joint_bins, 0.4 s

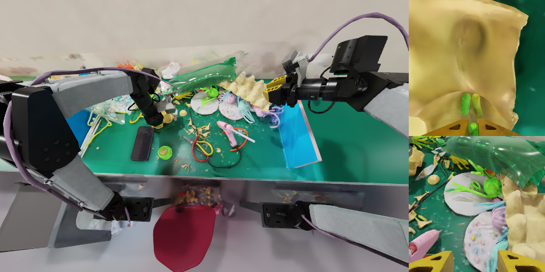R joints -1 86 68 -29 -48 -37, 380 -196 225, 47 74 -48, 84 -55 -1, 29. L joints -12 113 82 -59 0 43, 354 234 41, -1 1 -100, -83 -56 0, 5. Camera 57 -3 550, 42 3 -91, 4 -100 -2

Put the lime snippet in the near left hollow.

128 128 128 128 128 128 79 125 121 144 105 128 124 54
